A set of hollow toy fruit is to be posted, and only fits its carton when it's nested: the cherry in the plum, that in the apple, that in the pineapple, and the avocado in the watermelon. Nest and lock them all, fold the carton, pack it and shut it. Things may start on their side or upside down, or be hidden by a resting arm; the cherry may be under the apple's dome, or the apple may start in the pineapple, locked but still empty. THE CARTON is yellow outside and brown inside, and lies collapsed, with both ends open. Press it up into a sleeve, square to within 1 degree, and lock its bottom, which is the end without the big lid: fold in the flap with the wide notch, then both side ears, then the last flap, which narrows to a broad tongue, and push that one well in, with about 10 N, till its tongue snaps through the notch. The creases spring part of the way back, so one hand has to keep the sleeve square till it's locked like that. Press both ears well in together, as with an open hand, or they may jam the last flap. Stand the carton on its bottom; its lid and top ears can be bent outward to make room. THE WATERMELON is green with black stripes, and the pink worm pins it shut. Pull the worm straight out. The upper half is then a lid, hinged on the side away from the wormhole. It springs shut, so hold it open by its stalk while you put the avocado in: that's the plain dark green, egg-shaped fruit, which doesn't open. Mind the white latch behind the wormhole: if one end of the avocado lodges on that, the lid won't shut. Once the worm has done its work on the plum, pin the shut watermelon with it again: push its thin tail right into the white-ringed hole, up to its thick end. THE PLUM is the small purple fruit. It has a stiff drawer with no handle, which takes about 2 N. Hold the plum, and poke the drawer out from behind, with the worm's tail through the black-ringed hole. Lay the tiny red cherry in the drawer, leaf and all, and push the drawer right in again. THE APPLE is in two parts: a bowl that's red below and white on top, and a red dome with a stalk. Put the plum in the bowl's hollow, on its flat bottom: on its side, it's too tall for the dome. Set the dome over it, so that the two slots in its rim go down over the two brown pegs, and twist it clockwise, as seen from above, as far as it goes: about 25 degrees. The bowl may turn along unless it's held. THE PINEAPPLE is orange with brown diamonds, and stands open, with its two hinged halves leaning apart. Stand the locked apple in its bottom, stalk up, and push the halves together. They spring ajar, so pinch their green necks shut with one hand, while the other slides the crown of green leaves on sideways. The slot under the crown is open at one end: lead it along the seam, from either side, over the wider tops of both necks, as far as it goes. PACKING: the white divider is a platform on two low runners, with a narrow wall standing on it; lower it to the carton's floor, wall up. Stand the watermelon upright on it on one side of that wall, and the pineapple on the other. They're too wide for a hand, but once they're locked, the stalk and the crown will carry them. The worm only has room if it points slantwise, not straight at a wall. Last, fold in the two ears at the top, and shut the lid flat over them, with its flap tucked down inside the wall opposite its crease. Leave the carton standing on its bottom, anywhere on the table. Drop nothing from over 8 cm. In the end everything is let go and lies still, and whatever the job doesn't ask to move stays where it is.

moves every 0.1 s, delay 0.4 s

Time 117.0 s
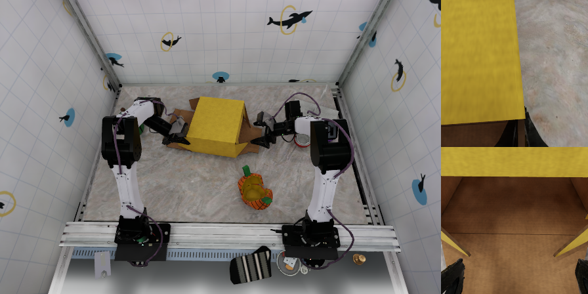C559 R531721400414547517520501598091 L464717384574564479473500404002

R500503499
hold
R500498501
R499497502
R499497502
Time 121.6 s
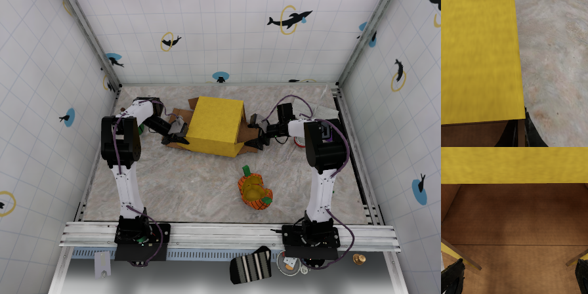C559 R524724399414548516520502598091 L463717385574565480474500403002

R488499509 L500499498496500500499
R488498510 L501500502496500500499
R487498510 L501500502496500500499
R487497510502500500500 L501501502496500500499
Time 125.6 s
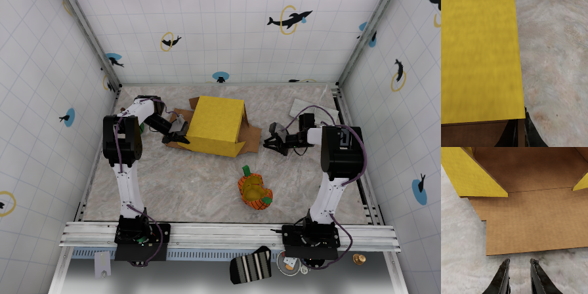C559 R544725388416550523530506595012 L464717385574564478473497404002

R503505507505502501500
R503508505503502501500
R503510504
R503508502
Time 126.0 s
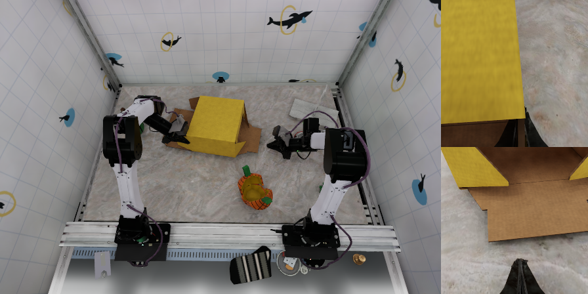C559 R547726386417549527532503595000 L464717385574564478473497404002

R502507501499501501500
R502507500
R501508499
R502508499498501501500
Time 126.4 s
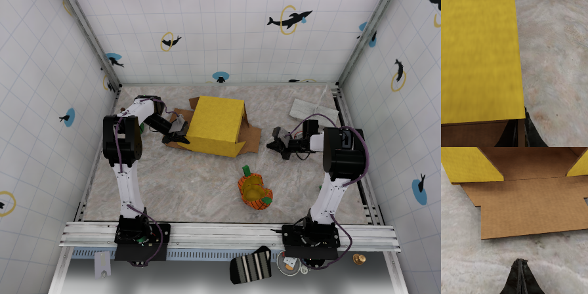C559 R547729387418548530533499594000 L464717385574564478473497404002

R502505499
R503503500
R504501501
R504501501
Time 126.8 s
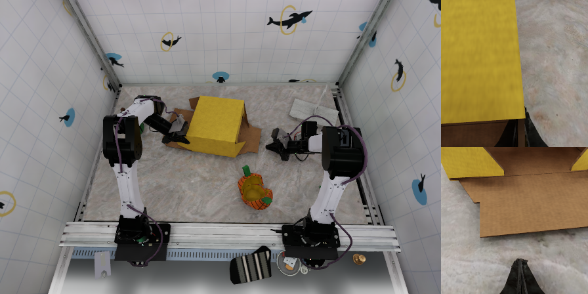C559 R546731387417548529533500594000 L464717385573564478473497404002

R504501501
R504501500
R504501501
R503500500
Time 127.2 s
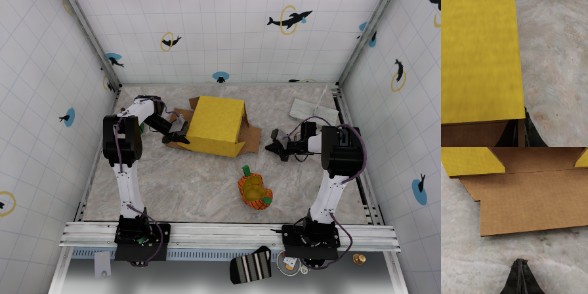C559 R546732387417548529533501594000 L464717385573564478473497404002

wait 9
L499499499500500497499
L499498498499501494499
L499499499499500494499
L497500500498500493499
L498500500498500493499
L499499500498500494499
L500498500499500495499
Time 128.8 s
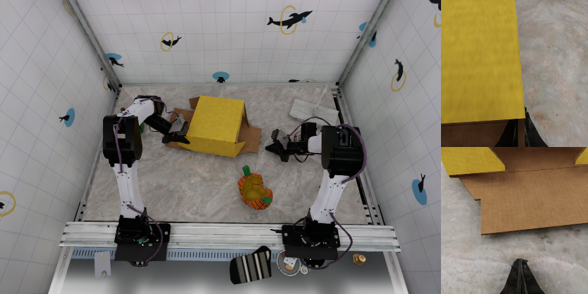C559 R546732387417548529533502594000 L463717385573564477473497404002

L500497500499499495499
L500497500499499495499
L500497500499500495499
L501497500499500496499
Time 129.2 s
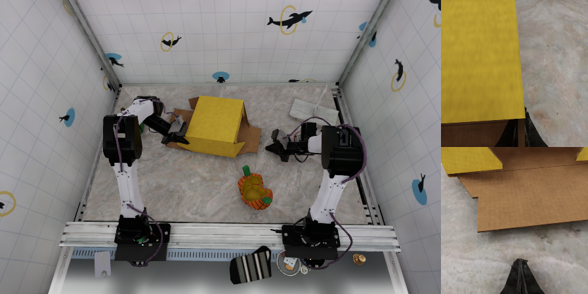C559 R546732387417548529533502594000 L463718385575562477473497404002

L501497500499500497499
L502498500
L502498500
hold
hold
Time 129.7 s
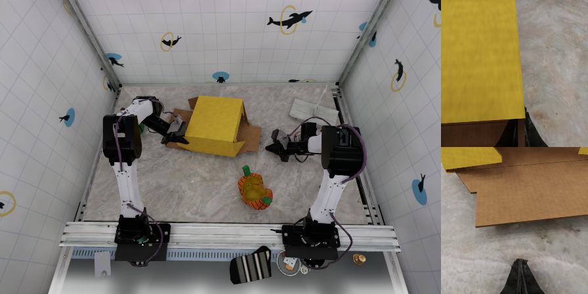C559 R546732387417548529533502594000 L462717385576560477473497404002

hold
hold
hold
R496499504500501500500
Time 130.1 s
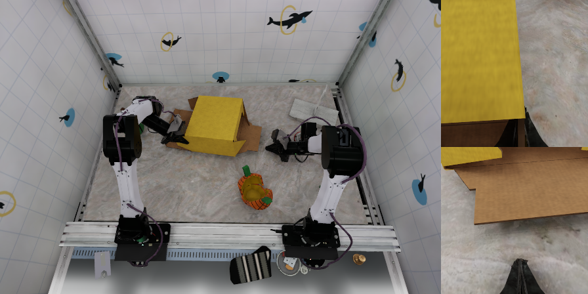C559 R546732387417548529533502594000 L463717385577559476473496404002

R492498508501502500500
R487498509
R485500508
R483501506
R484503506500502498500
R485504506499503497500
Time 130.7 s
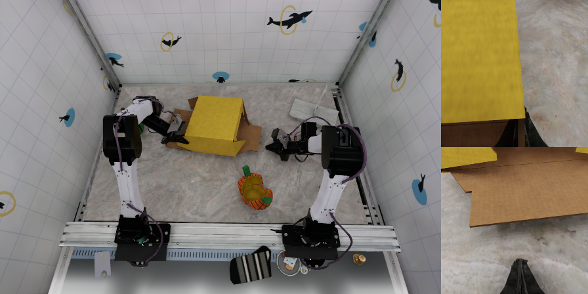C559 R546732388417547530535502594000 L463717385577559476473496404002

R485505507500503497500
R485507504498502497500
R485509501497501497500
R489503500497501497500
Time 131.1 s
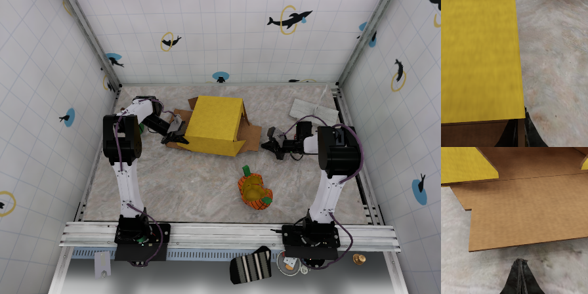C559 R541730389416546530534502594000 L463717385577559476473496404002

R492496501499501497500
R495490502
R496485503
R496479503
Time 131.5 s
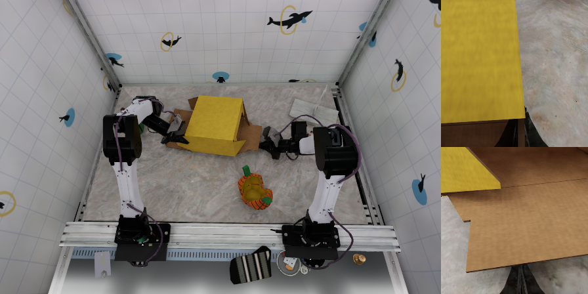C559 R536731389417547529535504594000 L463717385577559476473496404002

R496476504
R496474506
R495473509503501498500
R492474511503501498500
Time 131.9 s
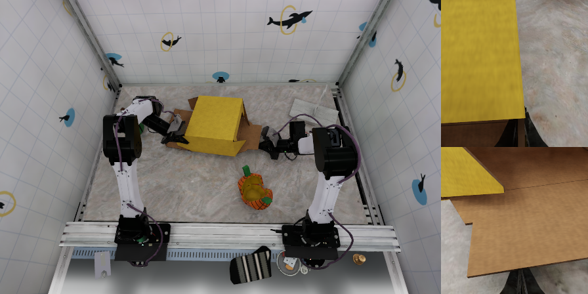C559 R536730388417548529536505593000 L463717385577559476473496404002

R489476511504501498500
R487477512504501498500
R486478513504501498500
R485479513504501498500
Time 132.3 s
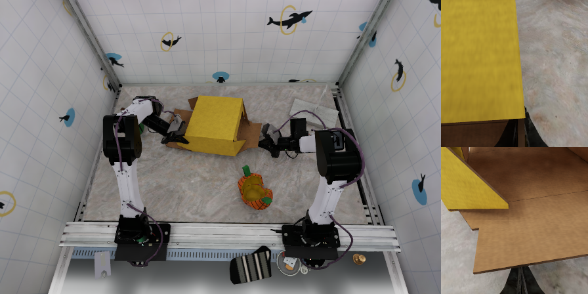C559 R535726388417548529536506593000 L463717385577559476473496404002

R484480513504501497500
R484480512504501497500
R485479512504501498500
R486479511504501498500
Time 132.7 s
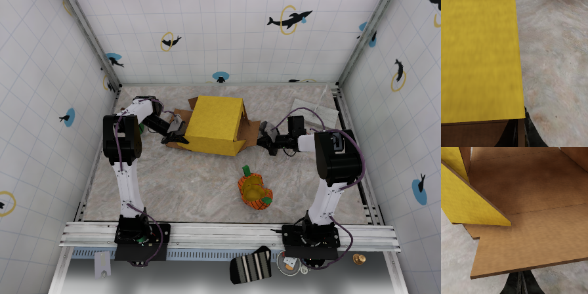C559 R533723389417548529536507593000 L463717385577559476473496404002

R483474512506500499500
R479469512508498500500
R480469511509497500500 L501501499
R481469510510497501500 L501501498
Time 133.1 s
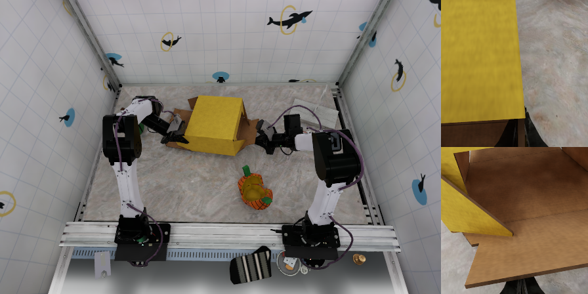C559 R530722390418550528537508593000 L462717386578559477474497404002

R482469509510496502500 L502502498
R482469509510496502500 L502501498
R482470509510496502500 L502501498
R482469509510496502500 L502501498
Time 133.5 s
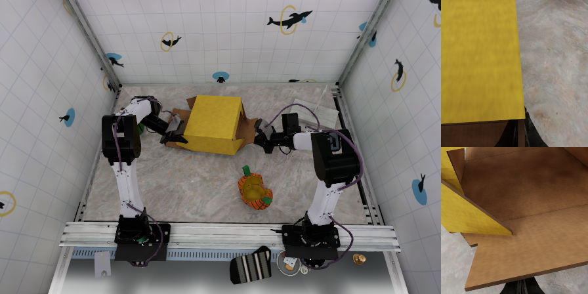C559 R529722391420552529539509592000 L462717386578559478475497403002

R484472508509496502500 L502501498
R490481505507497502500 L502501498
R499494503503499501500 L501501498
R505500503 L499502499
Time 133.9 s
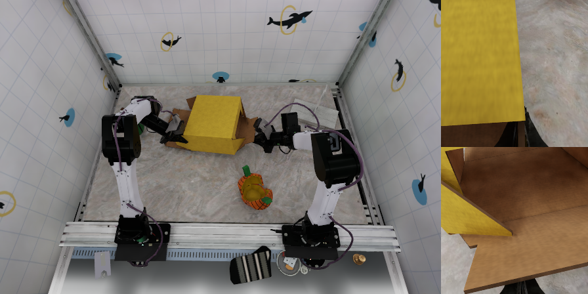C559 R528721391420552530539507592000 L462717386578559478475497403002

R505500503 L498502499
R505500503 L498502499
R504501503 L498502499
R503501502 L498502499
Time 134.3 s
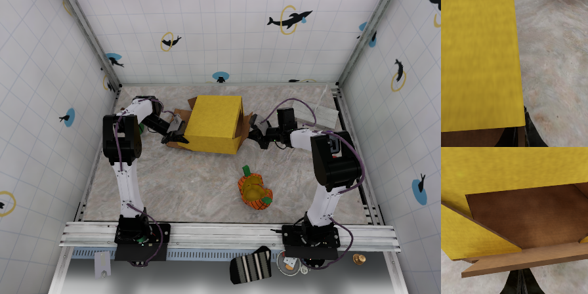C559 R523715392418549529535502594000 L463716386578559477473497404002

R501501502 L498501499
R501501502 L498501500
R501502501 L498501499
R501502501 L498501499
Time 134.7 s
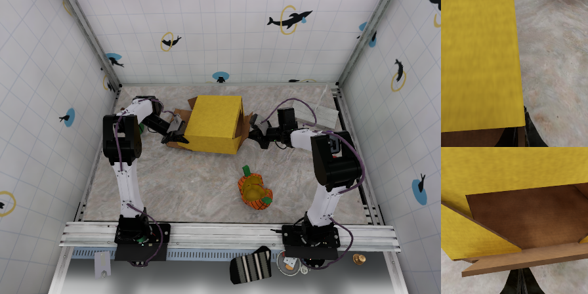C559 R523714392418549529535502594000 L463716386578559477473497404002

R501502501 L498501499
R501502501 L498501499
R500502500 L498501499
R500502500 L498501499
R500502500
R501502500
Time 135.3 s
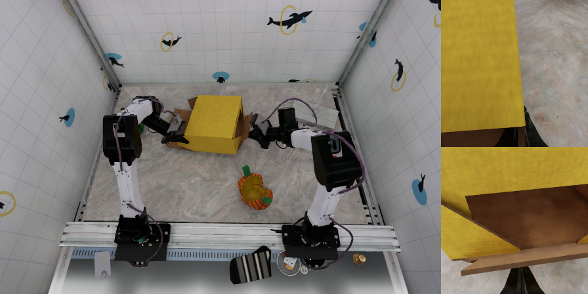C559 R524714392418548530535502594000 L463717386578559477473497404002

R501502500
R501503500501500501500 L499501500500499503499
R501504499502500502500 L499503501500499506499
R502507497502500503500 L500502501500499508499
R503513492 L501499501501499509499
R504517487498499503500 L502498500501499509499
R503519485497499503500 L503497500502499510499
R503520485496499503500 L503497500502499509499
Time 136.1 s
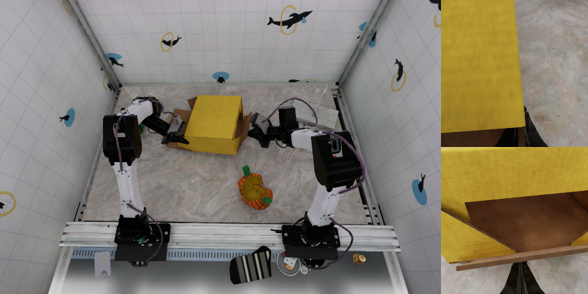C559 R524713394417546532535498594000 L463718386577559477474497404002

R502520484495498503500 L503497500502499509499
R503519485495498503500 L504496500502500508499
R503519483495498503500 L505495500502500507499
R503520482495498503500 L504495500502500505499
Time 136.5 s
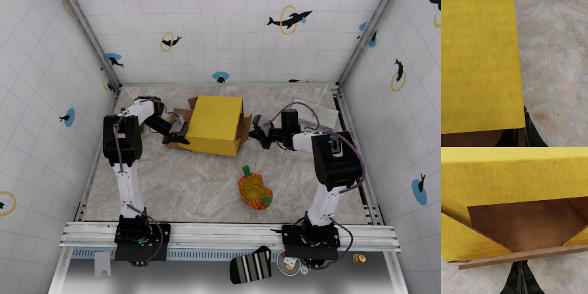C559 R526714393417544534536495593000 L463718385573564478474496404002

R503521481494498503500 L503496501502500504499
R502519483494498502500 L502496502
R503520483493498501500 L502495502
R504521482492499501500 L502495502
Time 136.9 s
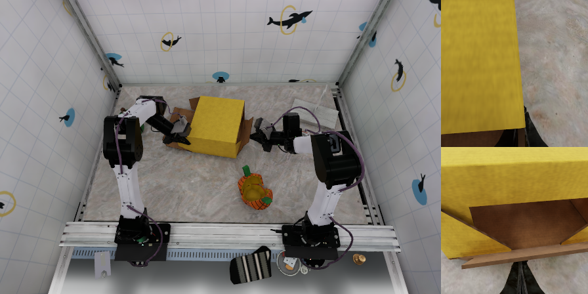C559 R527717392416542535536495593000 L464718385569569478473496404002

R504522481491499500500 L502496502
R506523482491499500500 L501496502
R507523484491499500500 L501496503
R508523484491500500500 L501496502
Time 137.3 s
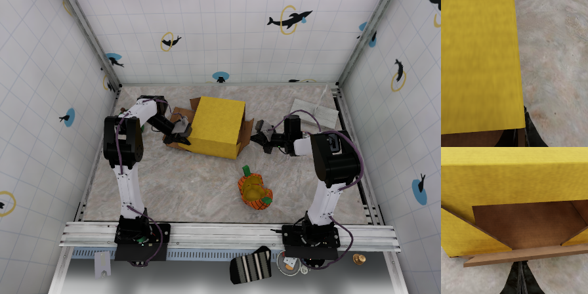C559 R527718391415540534535494594000 L464718384568570478473495404002

R507523484491500499500 L501496503
R506522484490501499500 L500496503
R504522485490501499500 L500496503
R504522485490501499500 L500496502
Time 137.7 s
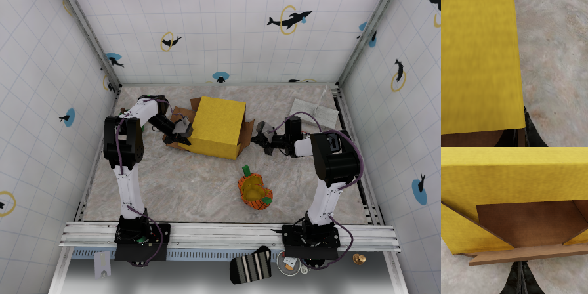C559 R528719390414539534534494594000 L465718384566572478473495404002

R504522485490501499500 L501496502
R504522485489501499500 L502496502
R504519487490501499500 L502496502
R503512492493501499500 L502496502
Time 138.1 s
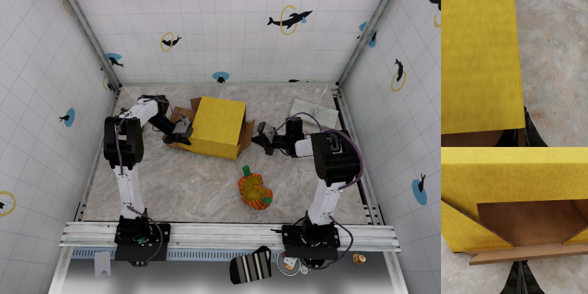C559 R529719390414538534534494594000 L465718384566572478473495404002

R502508494495501499500 L501497502
R501505496496500499500 L502497502
R501504497497500499500 L502497501
R501502499 L502497502
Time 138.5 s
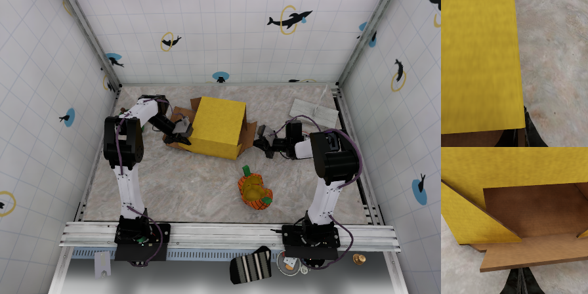C559 R529723388414540532534498594000 L465718384566572478473495404002

L502497501
L501498501
R500499502 L501498501
R500498503 L501498501
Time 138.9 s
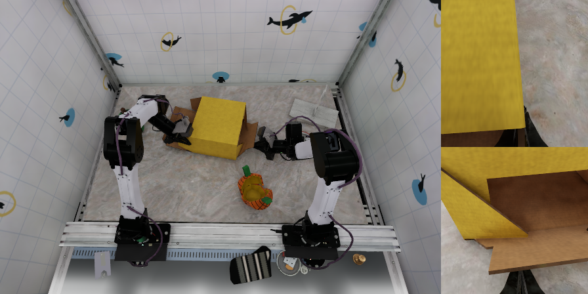C559 R530725386414542530534502594000 L465718384566572478473495404002

R500498503 L501499501
R500498503
R500498502
R500498502
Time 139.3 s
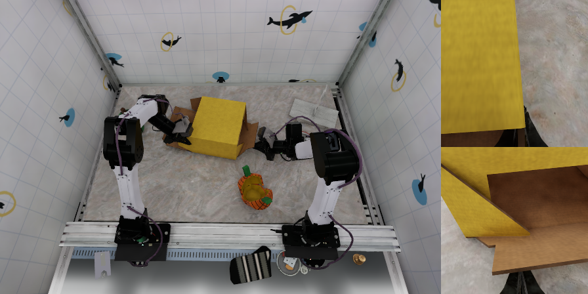C559 R530725386414542530534503594000 L465717384566572478473495404002

R500498502
R500498502
R500498502
R499497501 L500500500502500499499
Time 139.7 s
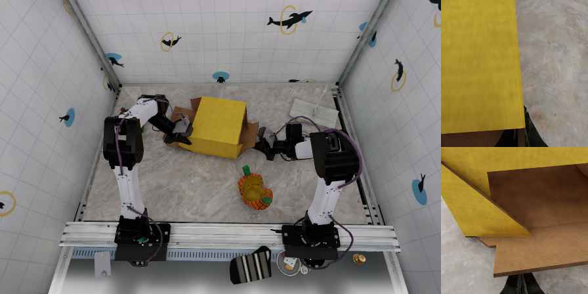C559 R530725386414542530534502594000 L465717384566571478473495404002

R498496499500501500500 L499500499504500499499
R496493499 L499500498504500499499
R494491500 L499502497
R493489501 L499503498
R492486502 L499504499
R491486501 L499504498
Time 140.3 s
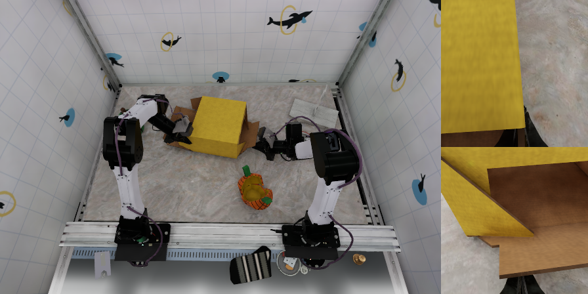C559 R530725386414542530534502594000 L465716385567571480474498404002

R489482502 L499504498
R488479502503499501500 L499503498
R488477503504499502500 L500502499
R488478502504498502500 L500502499
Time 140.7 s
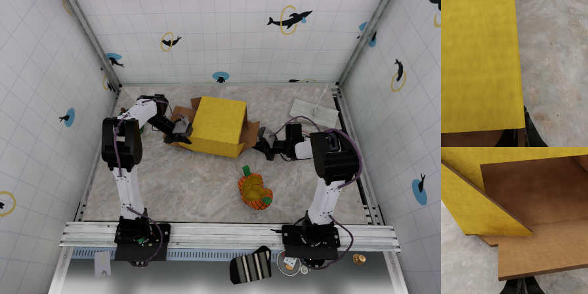C559 R530726386415543530535504593000 L465716385567571481474499404002

R489479502504498502500 L500502499
R489479502504498502500
R489479502505498503500
R489479502505498503500
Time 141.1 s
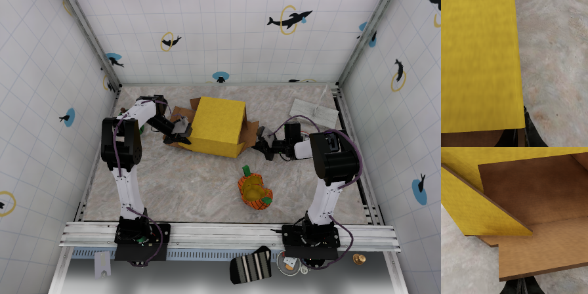C559 R529726386416545531537504593000 L465717384568571481474499403002

R489479502505497503500
R491481502505497503500
R494486502504498502500
R498493501 L499502499
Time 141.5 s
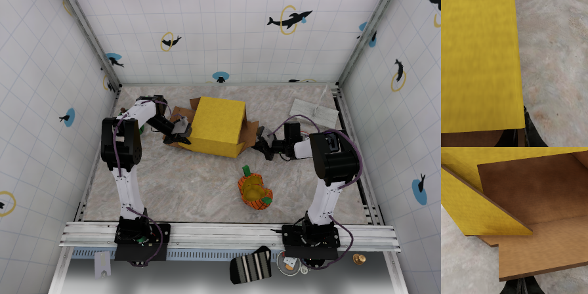C559 R529726386416545531537505593000 L465717385568571482474500403002

R499495500 L499502499
R499496500 L499502499
R499496500 L499502499
R499496500 L499502499
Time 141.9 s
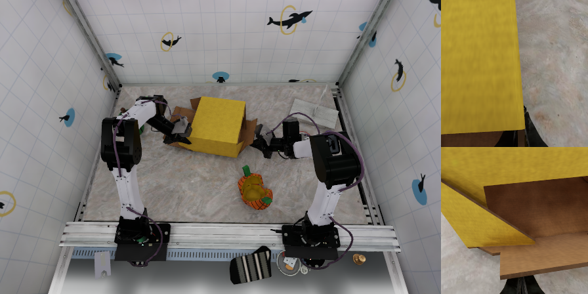C559 R527722386416544531535503593000 L465716385569570482474500403002

R499496500 L499502499
R499497500 L499502499
R499498500 L499502499
L499502499
L499502499
hold
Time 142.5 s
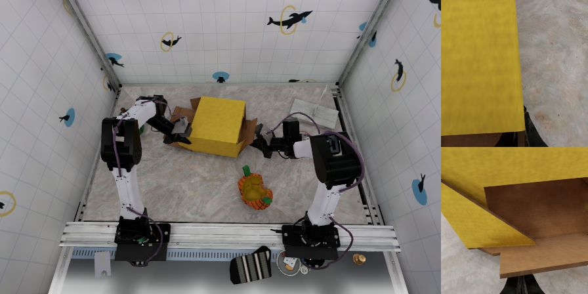C559 R527721386415543531535502594000 L465716385569570482474501403002

hold
R497498501
R495496502499501500500
R492493503
